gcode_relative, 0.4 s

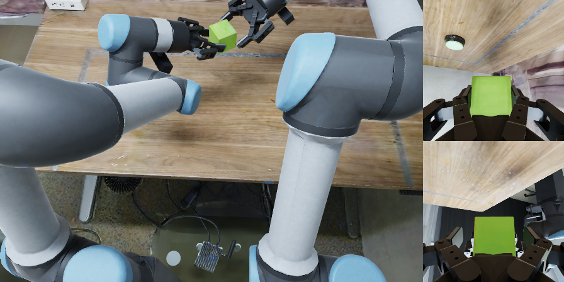R 614 0 253, -43 75 -49, -87 -50 0, 85. L 588 43 255, 43 -75 -50, 87 50 0, 50. Camera -46 26 914, 45 2 -89, 4 -100 0

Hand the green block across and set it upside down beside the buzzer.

T1 G91 G1 X0.3 Y0.0 Z-1.1 A0.0 B0.2 C0.0 S81.0
T2 G91 G1 X0.0 Y0.0 Z0.0 A0.0 B0.0 C0.0 S10.2
